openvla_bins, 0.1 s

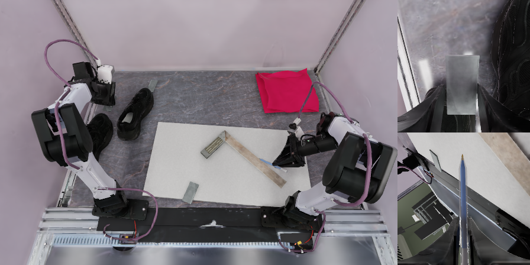R 277 108 777, -75 30 59, 63 59 51, 9. L -388 -136 948, 4 -13 99, 99 17 -1, 37. Camera 851, -3 -50 -87

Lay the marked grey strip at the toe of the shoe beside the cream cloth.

128 128 128 128 128 128 0 122 129 138 123 128 126 71
